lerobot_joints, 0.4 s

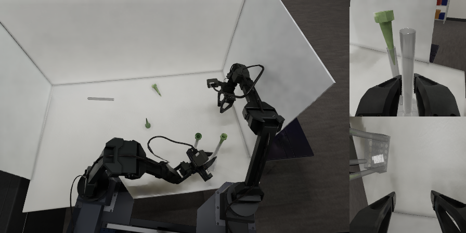R joints 3 33 -18 12 98 -86, 415 -225 179, -43 20 -88, 90 3 -43, 51. L joints -80 28 36 -32 -52 14, 173 -188 142, 56 -78 -27, -81 -58 -1, 14. Camera -107 -23 990, 48 3 -87, 9 -100 2
{"right_j1.pos": 3.5, "right_j2.pos": 33.4, "right_j3.pos": -17.6, "right_j4.pos": 12.3, "right_j5.pos": 98.3, "right_j6.pos": -86.3, "right_grip.pos": 76, "left_j1.pos": -79.7, "left_j2.pos": 28.3, "left_j3.pos": 36.1, "left_j4.pos": -32.2, "left_j5.pos": -52.1, "left_j6.pos": 13.7, "left_grip.pos": 21}

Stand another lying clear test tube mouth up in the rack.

{"right_j1.pos": 3.5, "right_j2.pos": 33.4, "right_j3.pos": -17.6, "right_j4.pos": 12.3, "right_j5.pos": 98.3, "right_j6.pos": -86.3, "right_grip.pos": 77, "left_j1.pos": -79.9, "left_j2.pos": 30.1, "left_j3.pos": 35.8, "left_j4.pos": -31.8, "left_j5.pos": -53.5, "left_j6.pos": 12.6, "left_grip.pos": 0}
